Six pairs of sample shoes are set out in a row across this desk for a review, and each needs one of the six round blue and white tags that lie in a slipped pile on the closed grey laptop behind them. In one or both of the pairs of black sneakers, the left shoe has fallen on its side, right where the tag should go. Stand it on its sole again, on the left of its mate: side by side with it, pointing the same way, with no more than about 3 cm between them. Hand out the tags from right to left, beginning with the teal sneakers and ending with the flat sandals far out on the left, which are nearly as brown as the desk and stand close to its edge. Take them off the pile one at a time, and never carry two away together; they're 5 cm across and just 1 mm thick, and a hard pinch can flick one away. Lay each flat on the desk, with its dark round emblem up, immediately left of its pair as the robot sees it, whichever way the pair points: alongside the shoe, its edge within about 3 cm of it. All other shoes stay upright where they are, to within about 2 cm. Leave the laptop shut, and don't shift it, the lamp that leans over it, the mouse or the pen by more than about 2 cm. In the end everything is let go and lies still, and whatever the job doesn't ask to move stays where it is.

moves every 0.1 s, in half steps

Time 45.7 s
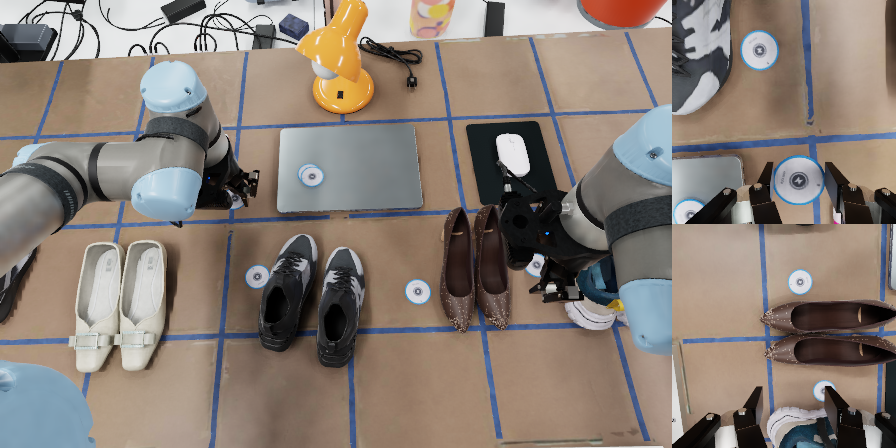C564 R567652303500600500502500600057 L441681350500600500400500509048

L322480420500580500500
L322480420500580500500
L322482420500580500500
L322484418500582500500
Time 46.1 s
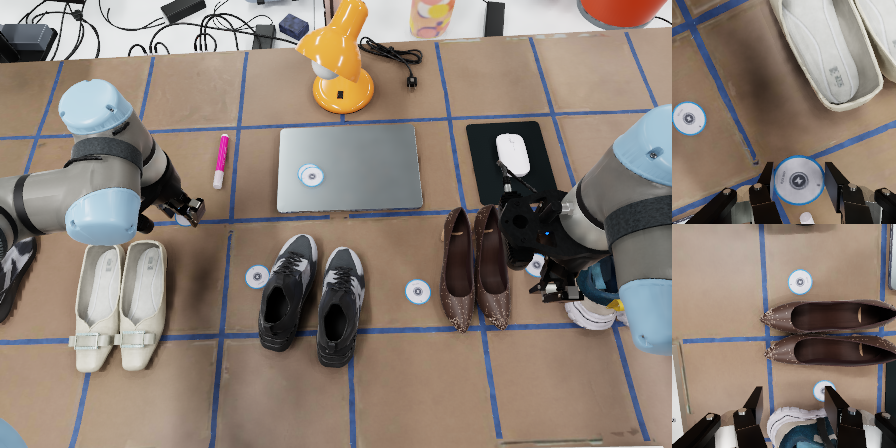C564 R567652303500600500502500600057 L419679341500600500409500541048

L322488418500582500500
L322490418500582500500
L322494416500582500500
L322498414500580500500
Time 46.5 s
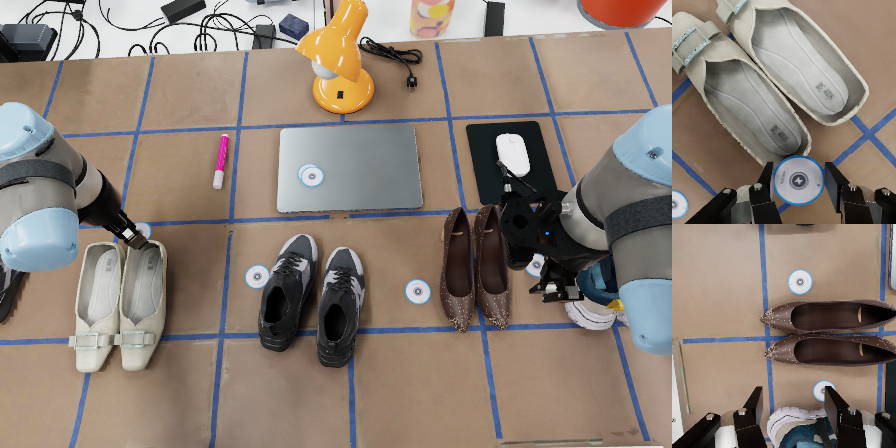C564 R567652303500600500502500600057 L397677331500600500428500570048

L322508412500580500500
L324514412500580498500
L328530410500580498500
L334544408500582498500
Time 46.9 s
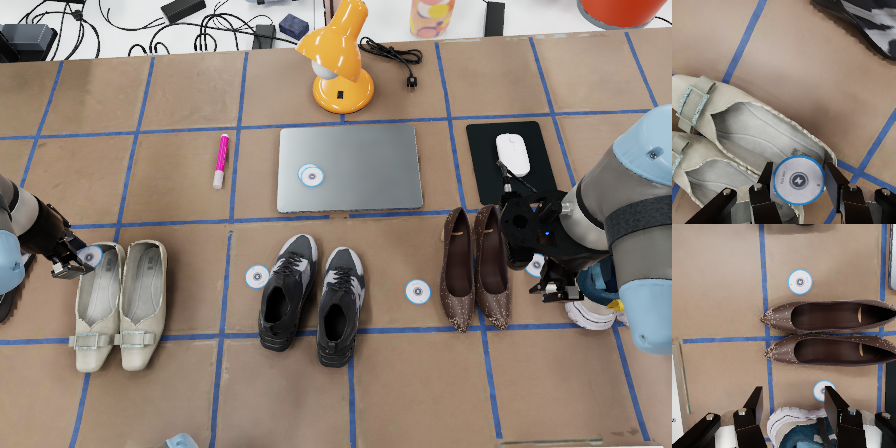C564 R567652303500600500502500600057 L378678322500600500452500588048

L360568413500578500500
L384586419502574500500
L420600434500562500500
L449606449500554500500
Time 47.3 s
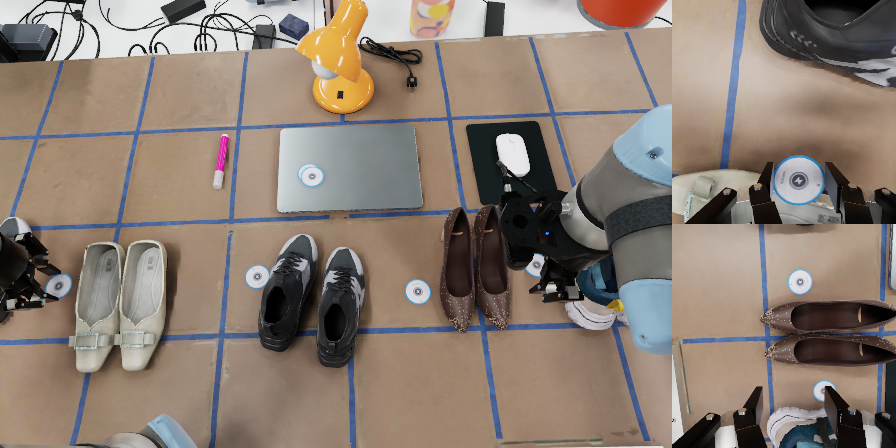C564 R567652303500600500502500600057 L361686312500600500482500598048

L473592465500538500500
L486578480500524500500
L494554488500514500500
L498534494500506500500
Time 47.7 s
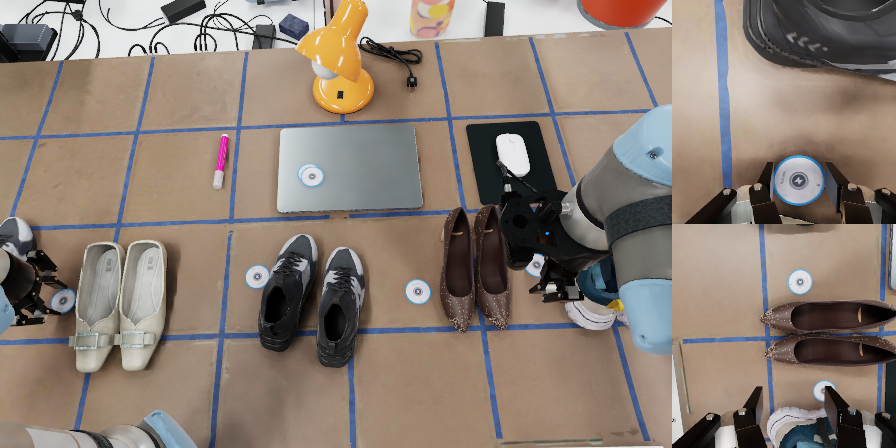C564 R567652303500600500502500600057 L358697308500600500498500600048

L498518496500502500509
L500510498500500500509
L500506500500500500509
L500504500500500500509
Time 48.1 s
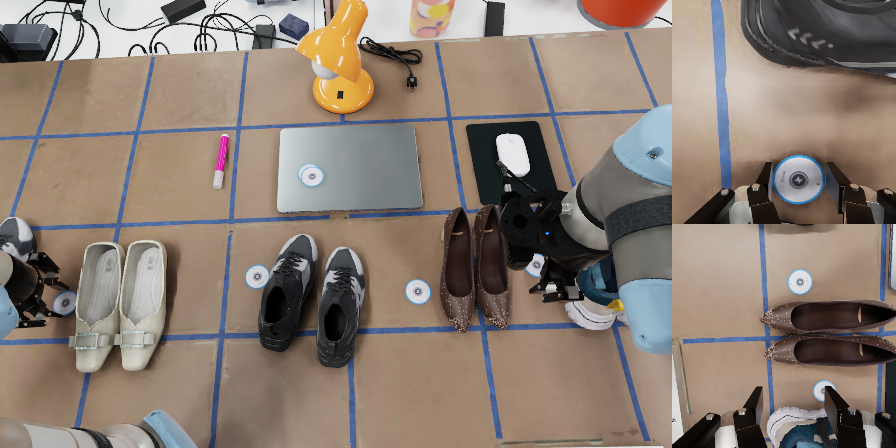C564 R567652303500600500502500600057 L358699307500600501498499600050

L500504500500500500506
hold
hold
L500490500
L500478500
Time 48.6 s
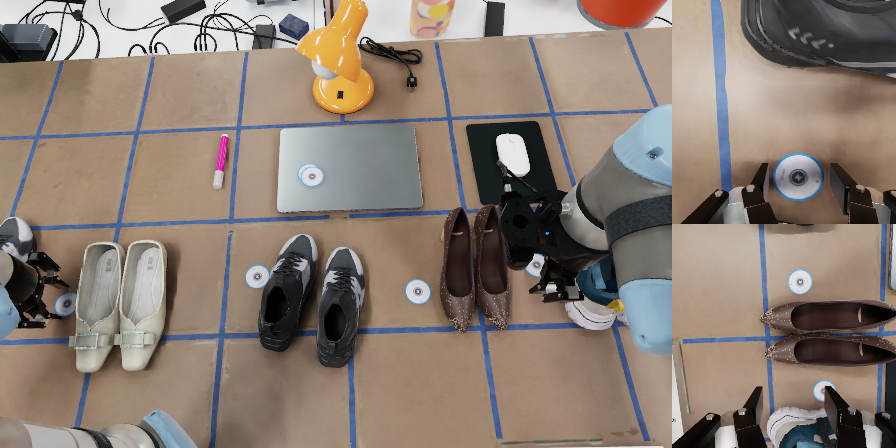C564 R567652303500600500502500600057 L358699307500600501498499600057

L504450502500498498500
L504424506500496500500
L520416514500484500500
L537416525500472500500
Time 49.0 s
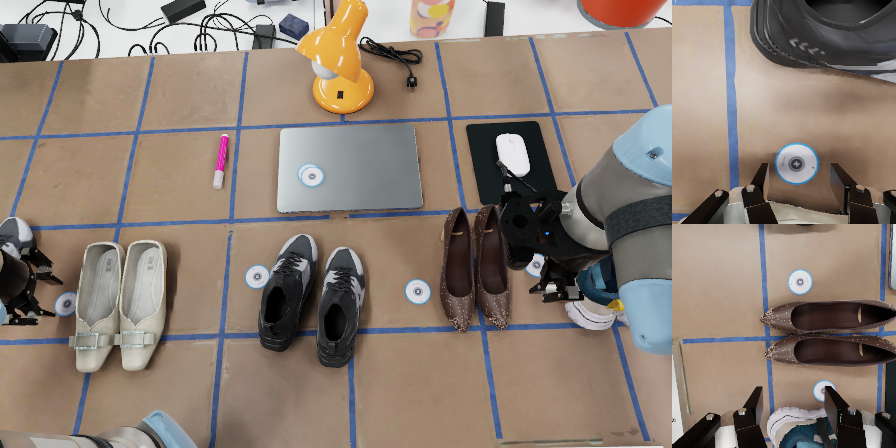C564 R567652303500600500502500600057 L359692308500600500496500600057

L569420542500456500500
L597424554500442500500
L622432567500430500500
L640438575500422500500
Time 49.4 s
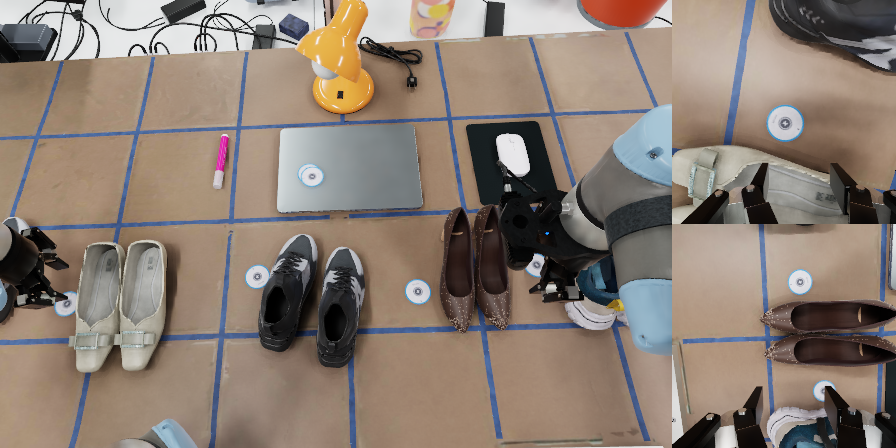C564 R567652303500600500502500600057 L369683313500600500474500596057

L652448582500418500500
L660456584500416500500
L664464586500416500500
L666472586500416500500
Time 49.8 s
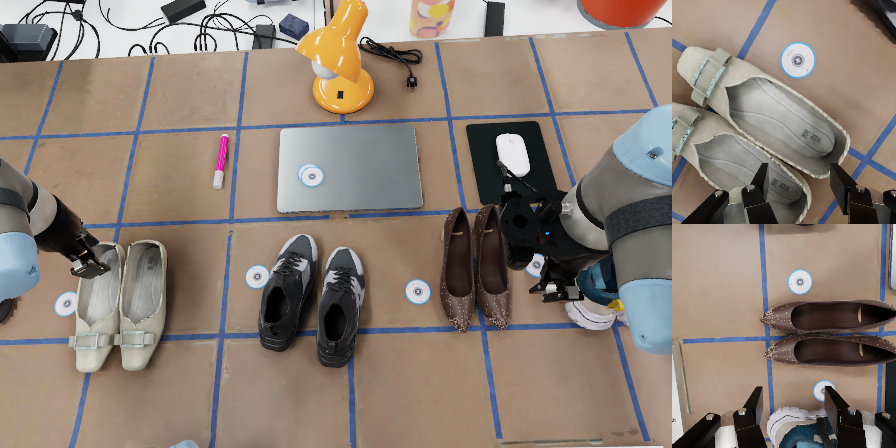C564 R567652303500600500502500600057 L385678322500600500446500584057

L668478586500416500500
L668482586500414500500
L668488586500414500500
L670490586500414500500
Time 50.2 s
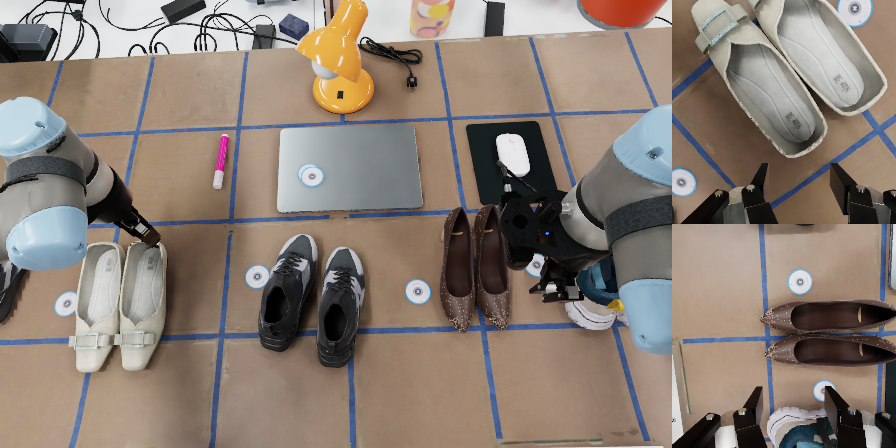C564 R567652303500600500502500600057 L408675334500600500417500556057

L670494588500414500500
L670498588500414500500
L670502588500414500500
L670506586500414500500
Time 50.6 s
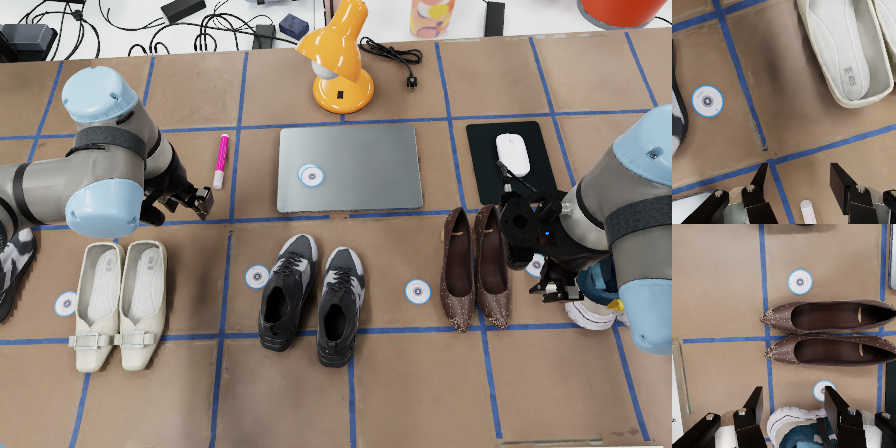C564 R567652303500600500502500600057 L428674344500600500403500523057

L670510586500416500500
L670514586500416500500
L670518586500416500500
L668524586500414500500
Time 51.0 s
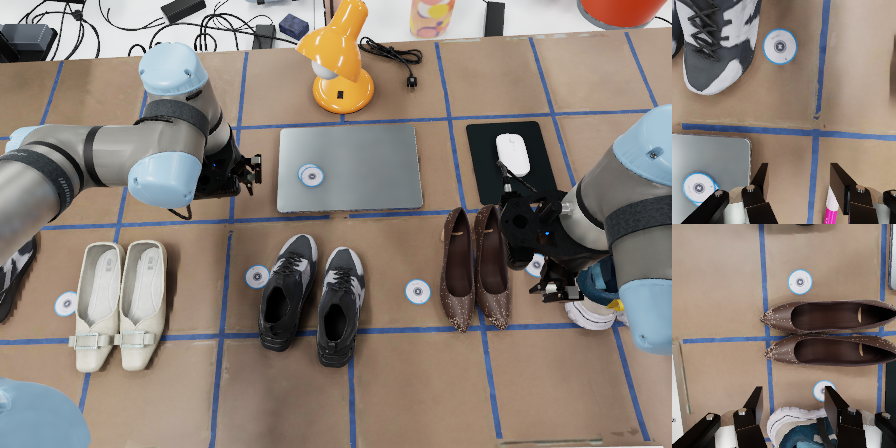C564 R567652303500600500502500600057 L448676355500600500401500488057

L668530586500414500500
L666538584500414500500
L656548580500418500500
L646558575500422500500
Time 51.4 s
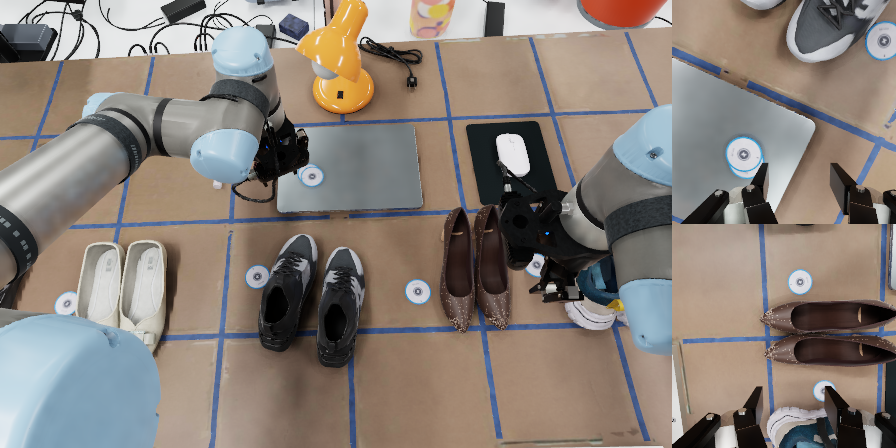C564 R567652303500600500502500600057 L468680365500600500411500454057

L619566561500434500500
L593570548498444500500
L561566531498462500500
L538562521500476500500
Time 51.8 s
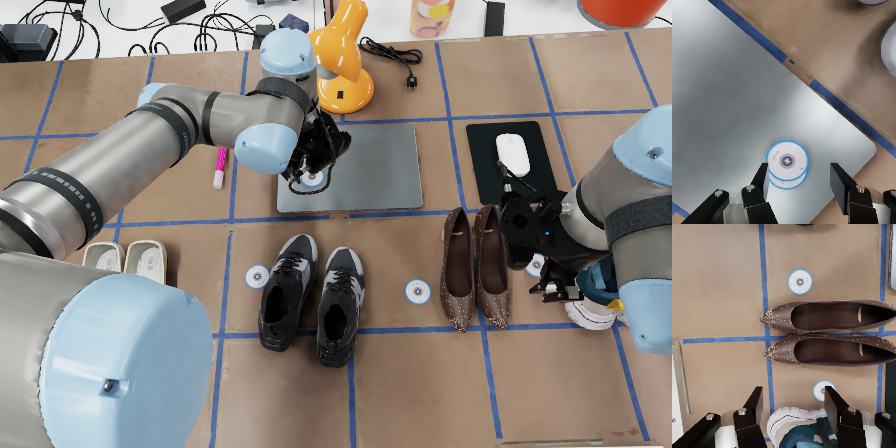C564 R567652303500600500502500600057 L479687371500600500424500435057

L522544511500488500500
L512530506500494500500
L506516504
L504510502
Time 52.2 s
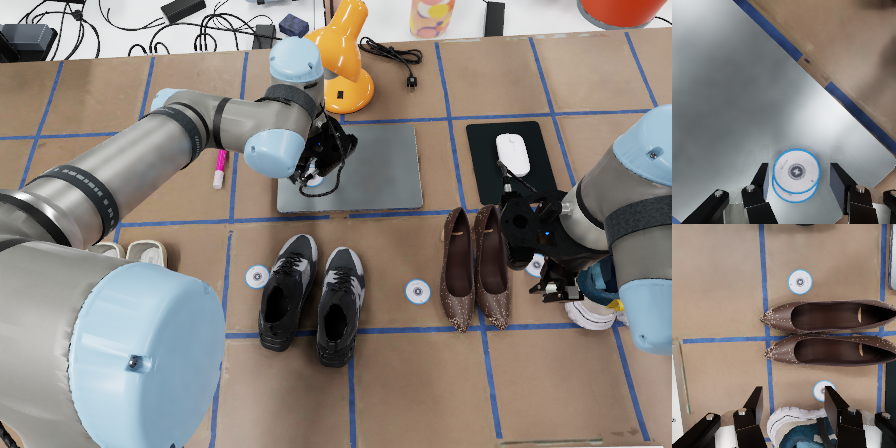C564 R567652303500600500502500600057 L481692372500600499428499431057

L504504502
L504504502
L504502502
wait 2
L502510500500512500500
L502518498500524500500
L500522498500524500500
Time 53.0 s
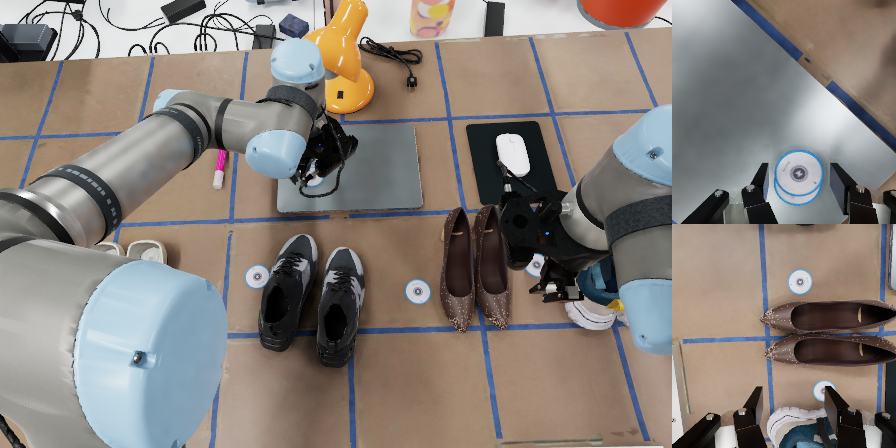C564 R567652303500600500502500600057 L482693372500600500425500434057

L500526496500518500500
L500520496500512500500
L500514496
L500508498
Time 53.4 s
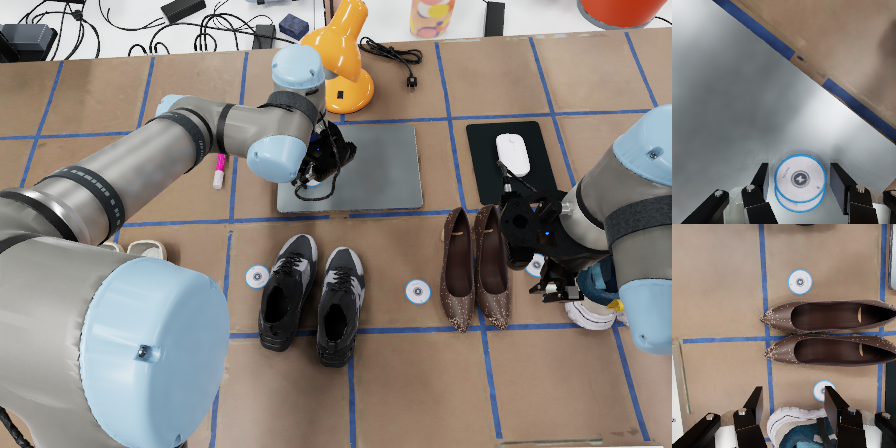C564 R567652303500600500502500600057 L482695372500600500421500438057

L500504498
hold
hold
L500502498500500500490
L500502498500500500490
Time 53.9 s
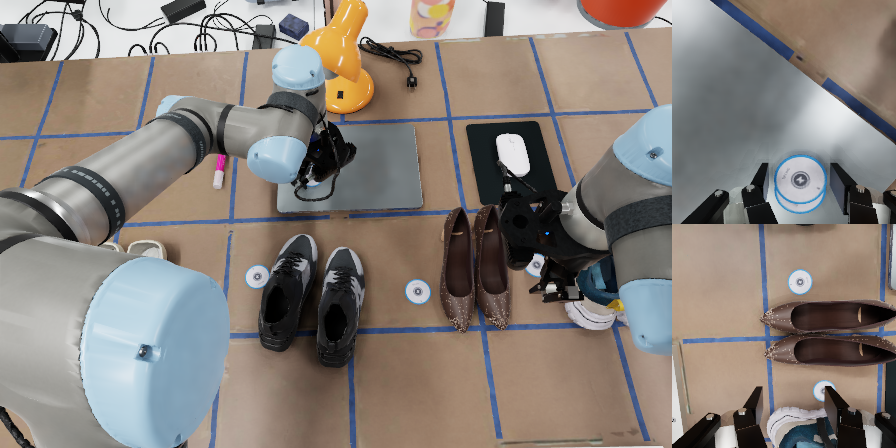C564 R567652303500600500502500600057 L482695372500600500421500439057

L500502498500500500490
hold
L500500498500500500494
hold
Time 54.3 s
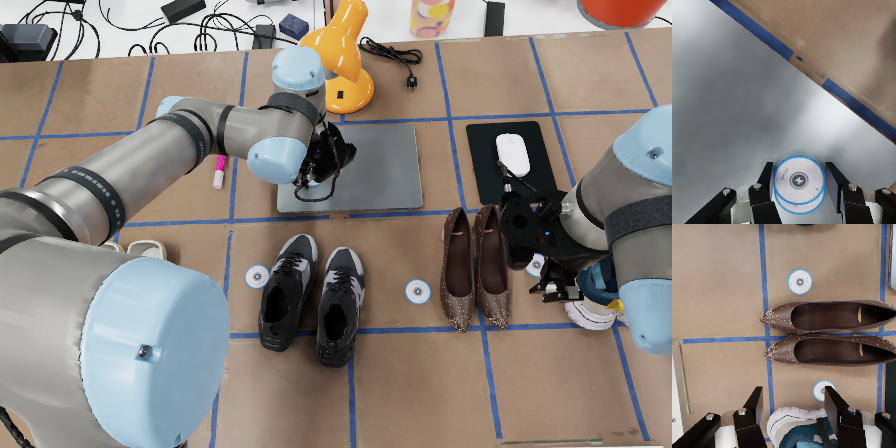C564 R567652303500600500502500600057 L482695372500600500421500439049

L500492498
L498482498
L492464496
L486444494
L484440494
L482444494
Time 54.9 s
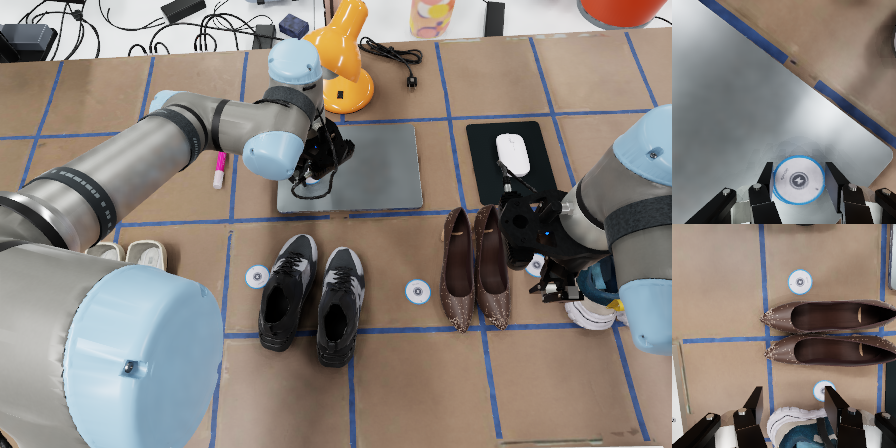C564 R567652303500600500502500600057 L480691371500600500421500439049

L486458496
L490472496
L494484498
L496490500
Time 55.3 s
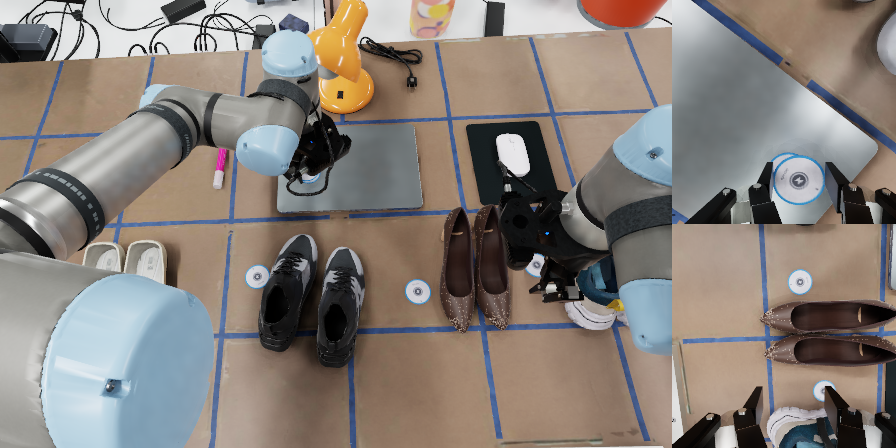C564 R567652303500600500502500600057 L479687370500600500421500439049

L498494500
L498494500
L498496500
L498496500
L498496500
L498496502
L498494502
L498496502
L500496502
L500496500
L500496500
L488494498500502500500
L478494495500506500500
L446490489500516500500
L418488484500524500500
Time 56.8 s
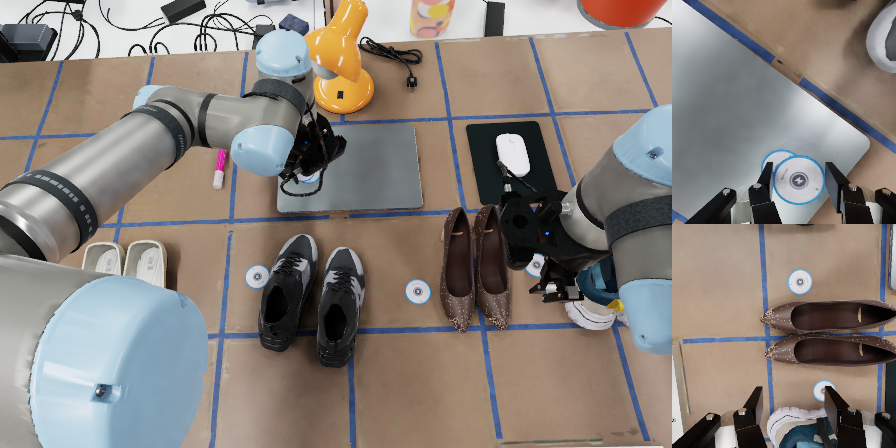C564 R567652303500600500502500600057 L476687370500600499419500441049

L379482477500536500500
L349478474500546500500
L325474472500554500500
L311470472500558500500
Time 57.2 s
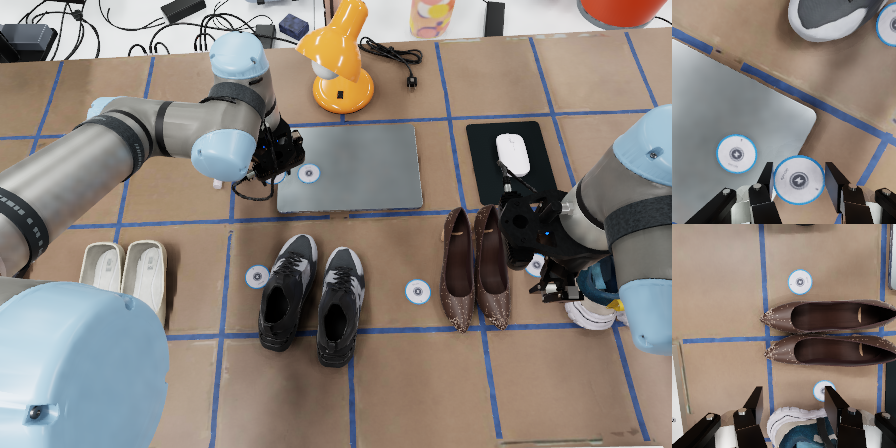C564 R567652303500600500502500600057 L462685367500600499411499454049

L303470471500560500500
L299468471500560500500
L297470471502562500500
L297470471502562500500
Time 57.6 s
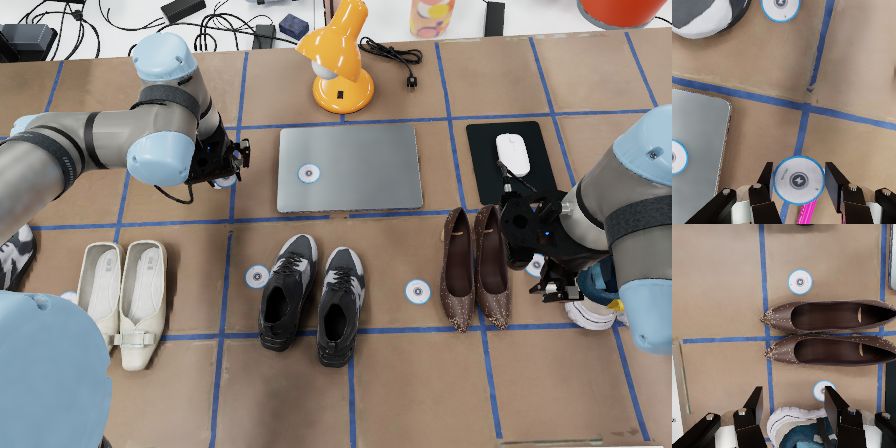C564 R567652303500600500502500600057 L435681363500600499402499480049

L297470471502562500500
L297472473500562500500
L295472473500562500500
L295474473500562500500
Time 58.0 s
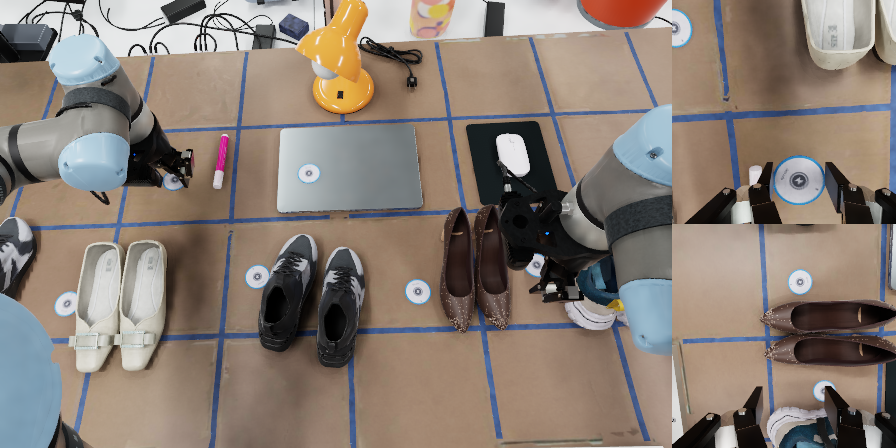C564 R567652303500600500502500600057 L411678360499600500400499507049

L295474471500562500500
L295476471500562500500
L295476469500560500500
L295478469500560500500
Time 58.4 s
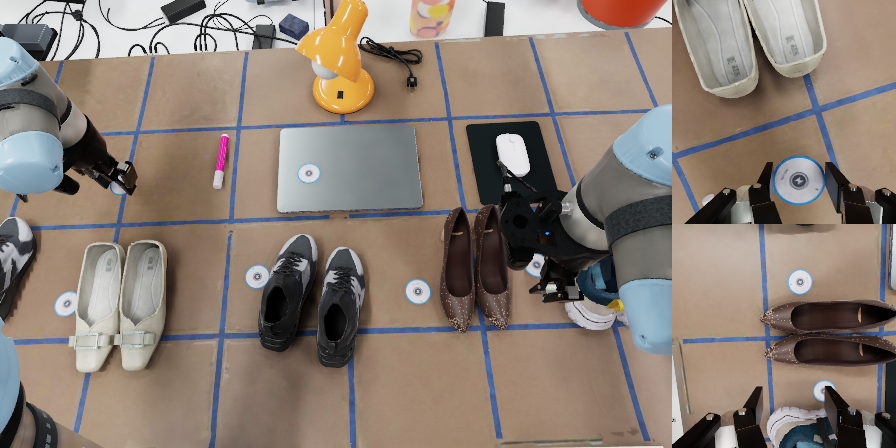C564 R567652303500600500502500600057 L386675357500600500405500532049

L295480469500560500500
L295480471500562500500
L295484469500562500500
L295488467500562500500
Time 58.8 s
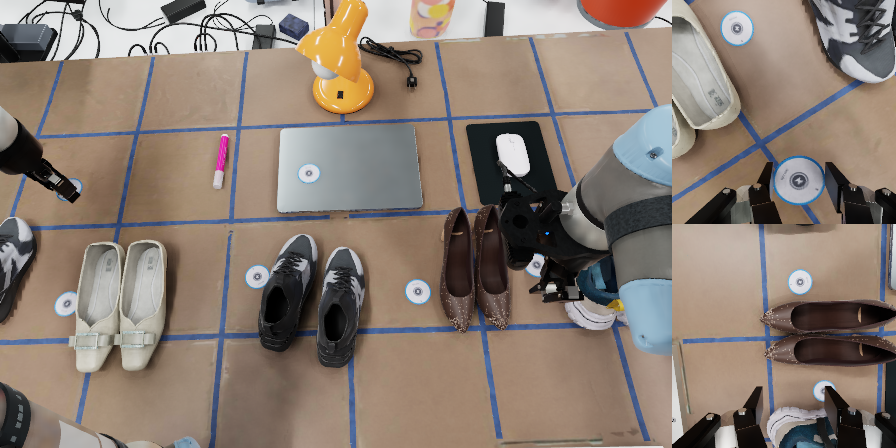C564 R567652303500600500502500600057 L361673353499600500417500555049

L295492465500562498500
L293494465500562498500
L295500463500562498500
L295504461500562500500
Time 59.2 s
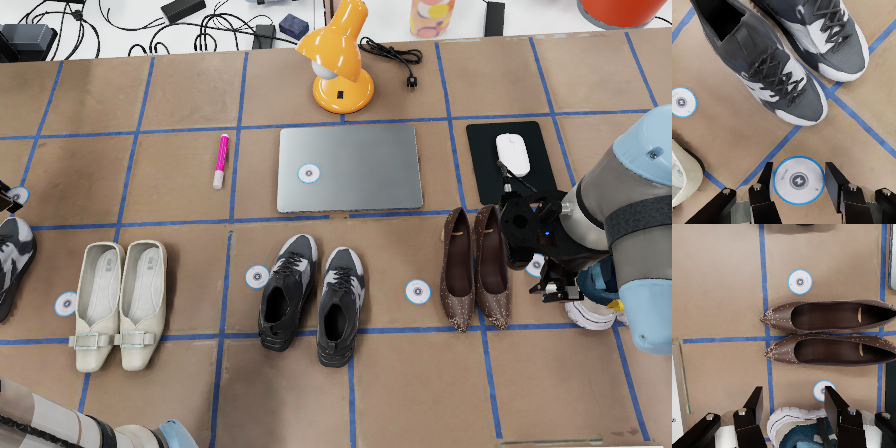C564 R567652303500600500502500600057 L336672349500600500434500575049

L295510457500562500500
L297516453500562500500
L299526447500562500500
L301536443500562500500
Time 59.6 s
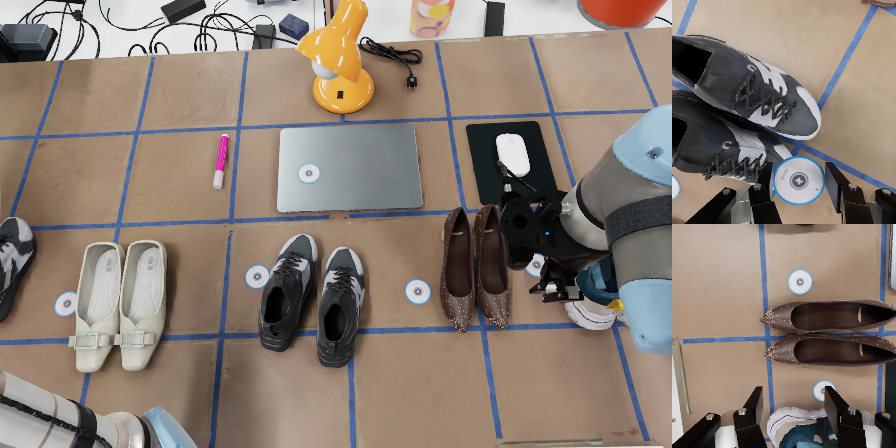C564 R567652303500600500502500600057 L312674344500600500455500590049

L314554434500560500500
L326570428500560500500
L360590423500558500500
L392606419500556500500
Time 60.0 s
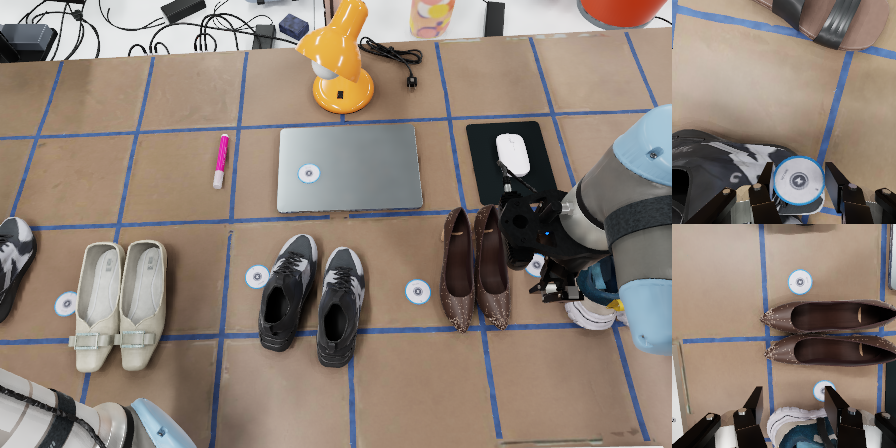C564 R567652303500600500502500600057 L291682336500600500479500598049

L428610426500548500500
L458612433500540500500
L479596451500528500500
L491578468500518500500
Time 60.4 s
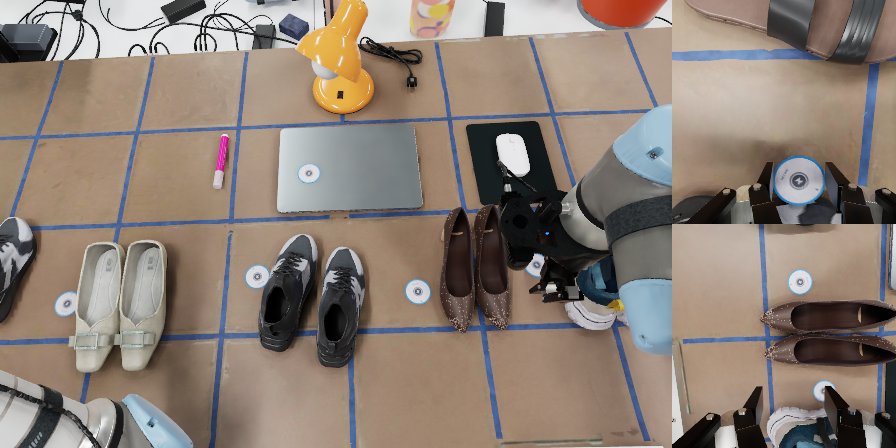C564 R567652303500600500502500600057 L285693329500600500496500600049

L496554482500510500500
L498534490
L498520494500502500509
L498510498500500500509
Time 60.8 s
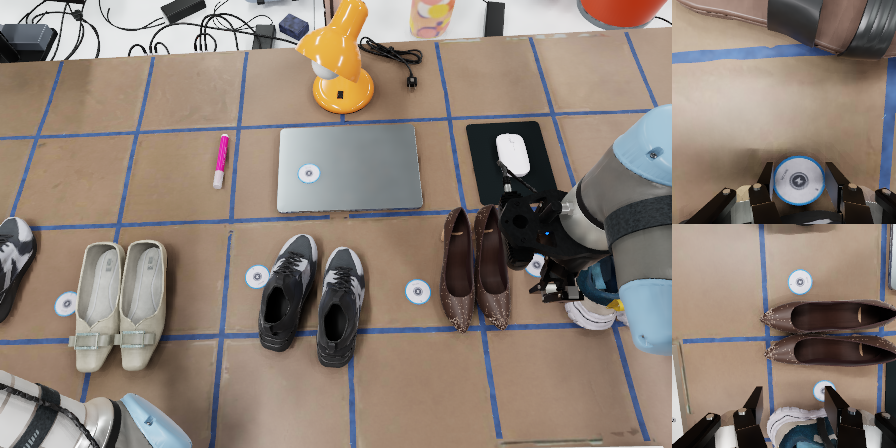C564 R567652303500600500502500600057 L284699327500600500500500600049

L500506498500500500509
L500504498500500500509
L500502498500500500506
hold
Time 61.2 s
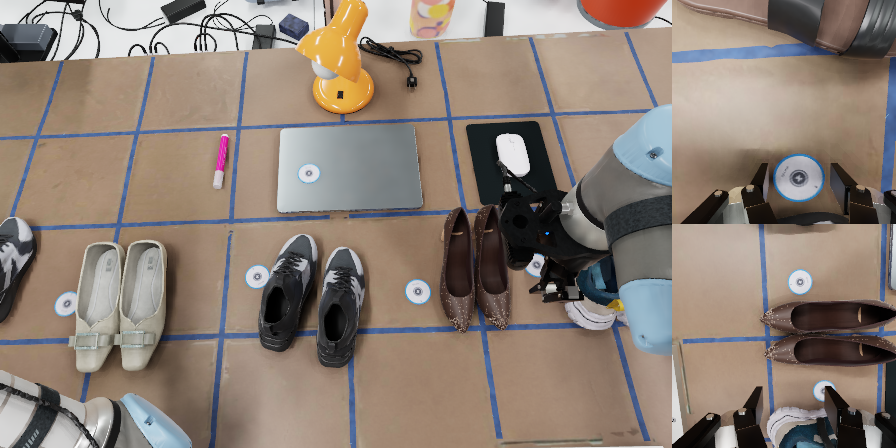C564 R567652303500600500502500600057 L284699326500600501500499600057

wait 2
L500488500
L500474500
L504444506
L506414512500498500500
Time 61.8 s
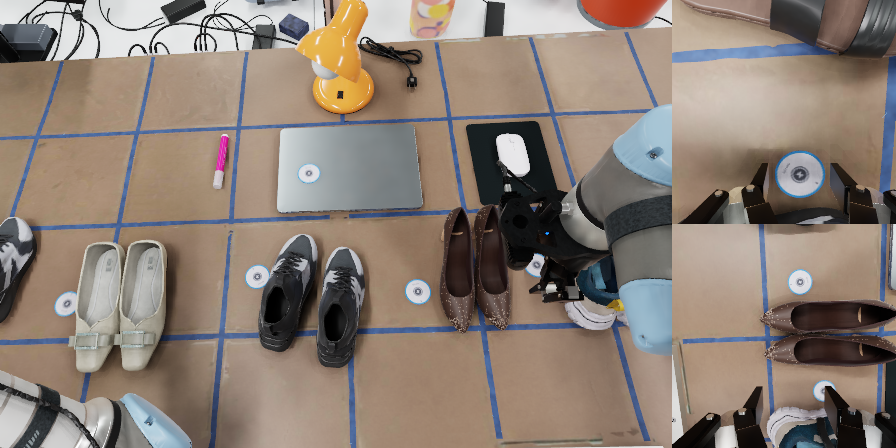C564 R567652303500600500502500600057 L285697326500600500500500600057

L523392537500490500500
L543378559500484500500
L580374580500478500500
L612372595500474500500
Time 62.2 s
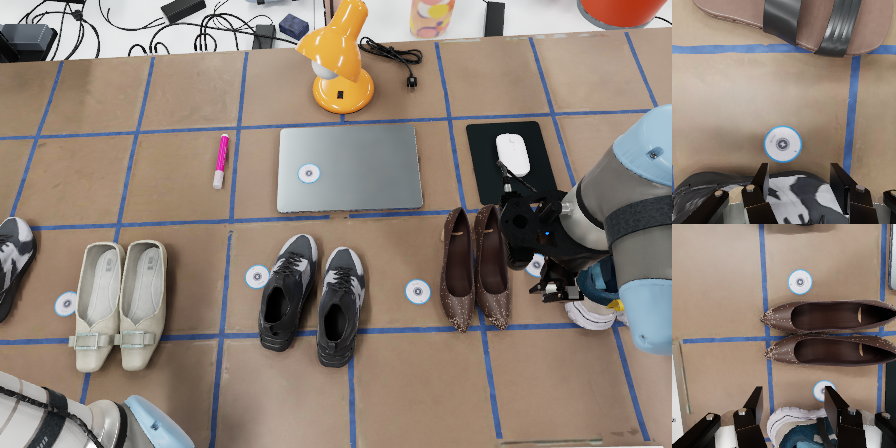C564 R567652303500600500502500600057 L290684332501600500494500600057

L646384597500470500500
L670396596500468500500
L690414589500468500500
L702430583500468500500
